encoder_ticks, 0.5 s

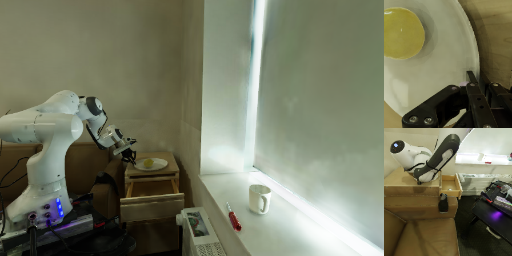R joints 52 67 -20 -68 -17 137 6, 658 404 22, 37 -32 -87, -67 56 -49, 10. Camera -201 -843 520, 78 61 -14, 62 -79 2
2635,2812,1826,1270,1855,3606,2112,10

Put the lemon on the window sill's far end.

2639,2806,1820,1261,1854,3610,2108,24
